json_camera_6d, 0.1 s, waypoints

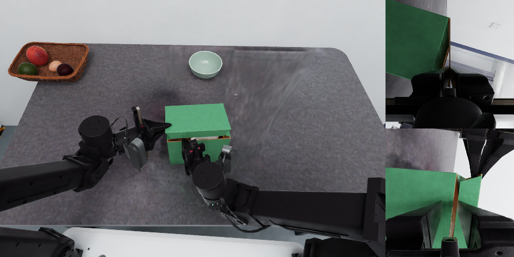R -21 45 631, -42 -59 69, -11 -72 -68, 24. L -69 -7 626, 87 -33 37, 0 -75 -66, 3. Camera 717, 3 -53 -85
{"right": {"position": [-0.021, 0.045, 0.631], "rotation": [-0.900, 0.364, -0.240, -0.110, -0.722, -0.683], "gripper": 0.024}, "left": {"position": [-0.069, -0.007, 0.626], "rotation": [-0.496, -0.577, 0.649, 0.004, -0.749, -0.663], "gripper": 0.003}}

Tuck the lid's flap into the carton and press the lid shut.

{"right": {"position": [-0.018, 0.034, 0.629], "rotation": [-0.909, 0.340, -0.240, -0.082, -0.712, -0.698], "gripper": 0.024}, "left": {"position": [-0.063, 0.007, 0.623], "rotation": [-0.442, -0.600, 0.667, 0.022, -0.751, -0.660], "gripper": 0.000}}
